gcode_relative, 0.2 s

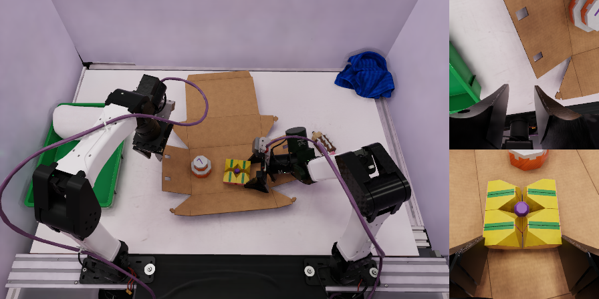R 291 -58 31, 9 93 -36, 99 -11 -2, 82. L 288 213 147, 24 -6 -97, -27 -96 0, 31. Camera -178 9 943, 52 1 -85, 1 -100 0

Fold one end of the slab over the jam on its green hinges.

T1 G91 G1 X0.1 Y-0.3 Z0.5 A0.2 B0.0 C0.1 S41.1
T2 G91 G1 X0.0 Y0.0 Z0.0 A0.0 B0.0 C0.0 S32.4
